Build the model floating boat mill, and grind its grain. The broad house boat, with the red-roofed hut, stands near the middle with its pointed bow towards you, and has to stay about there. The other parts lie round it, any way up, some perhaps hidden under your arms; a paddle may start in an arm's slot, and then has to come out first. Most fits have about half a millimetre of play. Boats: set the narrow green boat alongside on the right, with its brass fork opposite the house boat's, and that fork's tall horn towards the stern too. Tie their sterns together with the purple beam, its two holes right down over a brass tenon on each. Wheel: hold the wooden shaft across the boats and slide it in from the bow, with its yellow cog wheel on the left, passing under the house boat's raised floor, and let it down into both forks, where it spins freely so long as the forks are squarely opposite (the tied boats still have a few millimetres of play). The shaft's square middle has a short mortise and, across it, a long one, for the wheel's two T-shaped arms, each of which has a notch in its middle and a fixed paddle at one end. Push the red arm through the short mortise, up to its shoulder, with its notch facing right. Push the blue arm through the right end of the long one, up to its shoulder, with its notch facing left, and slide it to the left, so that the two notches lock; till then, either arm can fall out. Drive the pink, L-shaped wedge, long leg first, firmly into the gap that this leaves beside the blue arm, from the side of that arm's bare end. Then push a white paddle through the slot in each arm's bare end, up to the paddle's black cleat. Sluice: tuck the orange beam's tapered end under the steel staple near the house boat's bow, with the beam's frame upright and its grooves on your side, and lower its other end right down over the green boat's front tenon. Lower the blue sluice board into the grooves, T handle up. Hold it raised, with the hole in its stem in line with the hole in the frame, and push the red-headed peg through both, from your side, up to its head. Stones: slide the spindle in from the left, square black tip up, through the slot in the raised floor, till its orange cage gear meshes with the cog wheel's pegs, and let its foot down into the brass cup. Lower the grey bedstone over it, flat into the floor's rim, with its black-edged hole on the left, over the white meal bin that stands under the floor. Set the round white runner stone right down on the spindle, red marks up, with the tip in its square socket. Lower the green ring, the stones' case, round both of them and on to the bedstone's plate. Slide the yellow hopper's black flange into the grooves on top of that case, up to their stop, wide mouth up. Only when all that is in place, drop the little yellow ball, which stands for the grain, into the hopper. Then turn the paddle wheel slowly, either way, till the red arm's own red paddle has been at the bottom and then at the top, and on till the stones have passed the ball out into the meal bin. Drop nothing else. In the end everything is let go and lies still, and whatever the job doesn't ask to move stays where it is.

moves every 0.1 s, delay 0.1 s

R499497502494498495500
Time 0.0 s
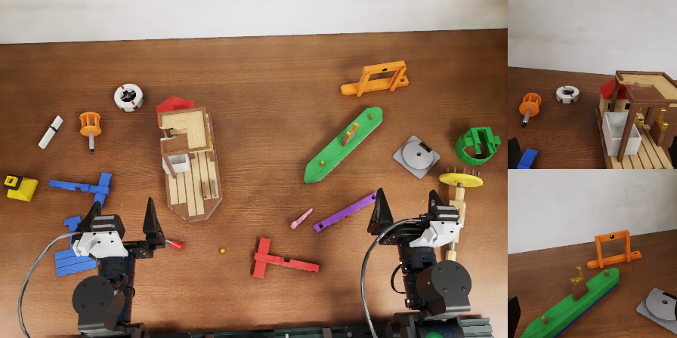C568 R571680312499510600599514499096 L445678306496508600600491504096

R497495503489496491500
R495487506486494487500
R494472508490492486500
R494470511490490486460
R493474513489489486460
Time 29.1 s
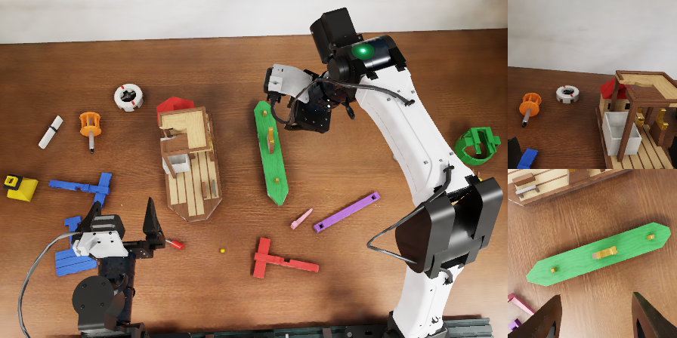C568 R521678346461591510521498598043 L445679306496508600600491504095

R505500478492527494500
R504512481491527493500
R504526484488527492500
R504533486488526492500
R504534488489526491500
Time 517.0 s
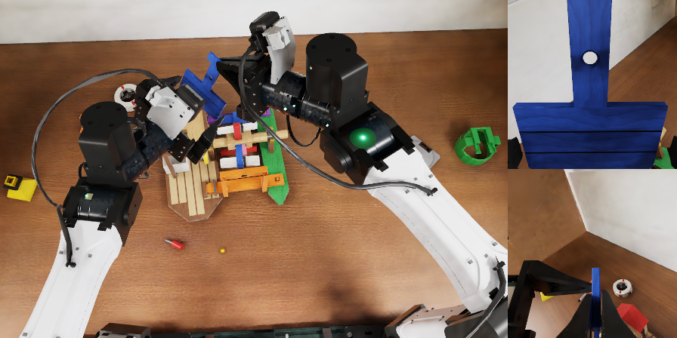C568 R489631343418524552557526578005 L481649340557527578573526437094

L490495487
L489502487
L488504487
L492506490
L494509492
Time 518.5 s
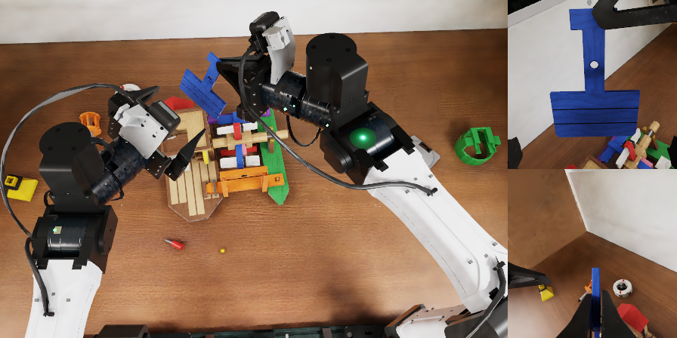C568 R489631343418524552557526578005 L475641331557523579573528438094

L497516499496500500500
L497515500496500500500
L497515500496499500500
L497515500496499500500
L496515500497499500500
L496515500497499500500
L497515500496499500500
L497515500496499500500
L496514500497499500500
L496514500497499500500
L496515500496499500500
L496515500496499500500
L496514500497499500500
L496514500497499500500
L496514500497499500500
L496514500497499500500
L496514500497499500500
L496514500497499500500
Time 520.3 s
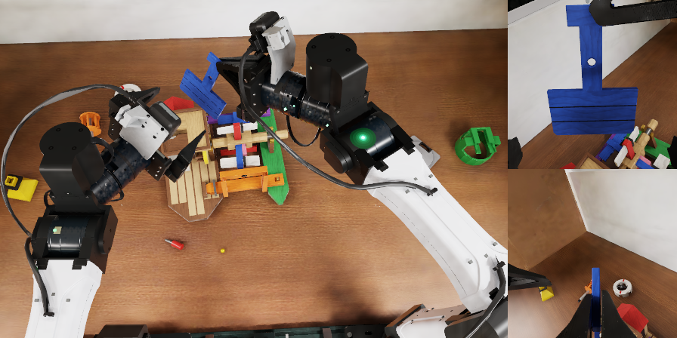C568 R489631343418524552557526578005 L475642331557524578573528438094

L498512500
L499507500
L500503500
hold
hold
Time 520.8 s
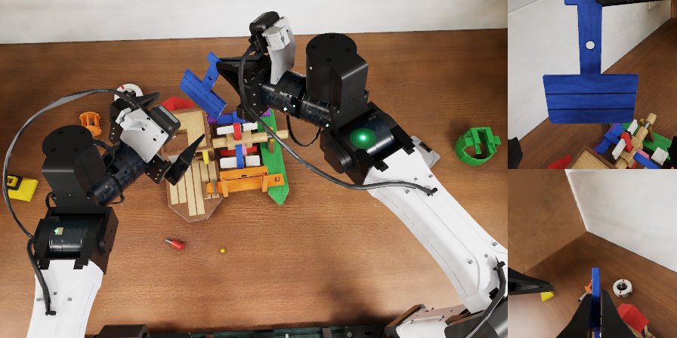C568 R489631343418524552557526578005 L474645330557526578574526438094

R501508499501497496496 L503516497495500498500
R501516498501494492496 L507530493490499495500
R501522497502491489496 L510539491487499493500
R501522497504489488496 L510540489486497492500
R500522498505488488496 L510540488485497493500
R499522498505487488496 L510541488485496493500
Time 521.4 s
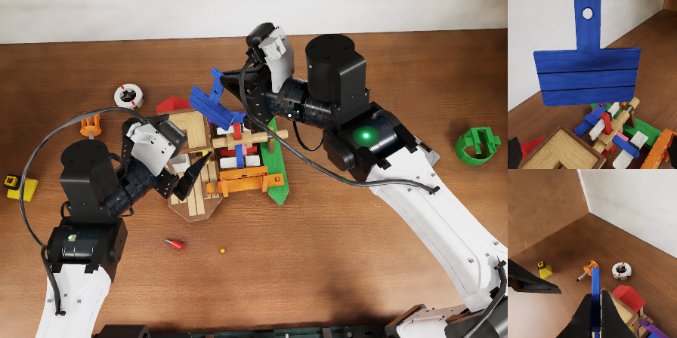C568 R491638340417535543552519583005 L477660326558534574575512435094

R497515502504490492496 L506527493489496495500
R498513502505489493496 L505528491489496495500
R499514500504488493496 L506530488489496495500
R500517498504486492496 L508540484486496494500
R498513501504489494496 L505528490489496495500
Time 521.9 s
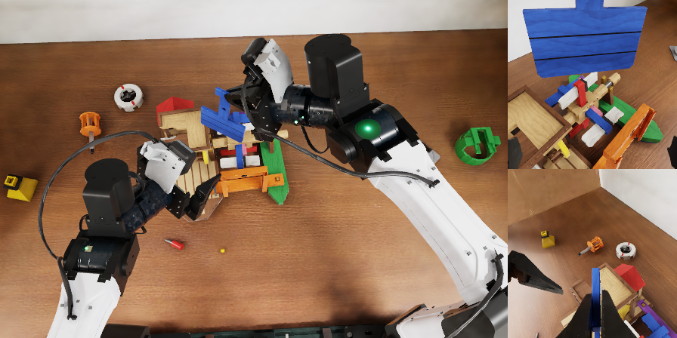C568 R492645337417543534543513589005 L479672322558541570577500436094

R498512500504488495496 L504527489489496496500
R499513498504487495496 L504530487489496496500
R501516496504485494496 L506538482487496496500
R499511499504488496496 L504528488490496497500
R500512496504484497496 L502513494494496498500
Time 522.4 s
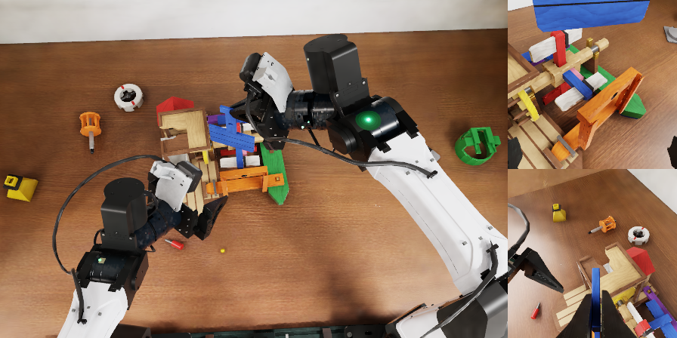C568 R494651334417551522530508595005 L481686315558548565579486440094

R503515491504480497496 L500502500498497498500
R506517487504476498496
R505515485505474501496 L501502500
R501506491506479503496 L501503500
R499504493506482506496 L501502500
